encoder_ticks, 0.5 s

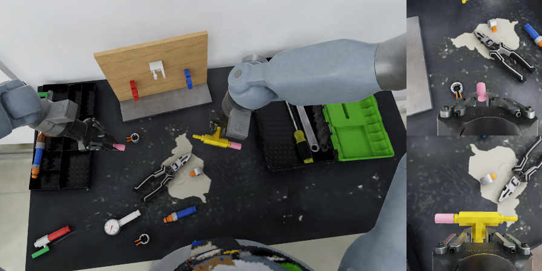R joints -122 -67 66 105 13 11 -32, 414 -64 92, 2 20 -98, 28 94 20, 24. L joints 118 47 -43 -91 -60 -18 45, 415 234 86, -11 -49 -87, -98 19 2, 15. Camera 111 15 940, 34 -4 -94, -12 -99 0
666,1289,2801,3244,2193,2175,1681,24,3386,2588,1553,1014,1371,1844,2557,15

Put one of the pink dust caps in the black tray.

666,1289,2801,3244,2193,2175,1681,0,3356,2553,1606,1029,1409,1846,2557,0
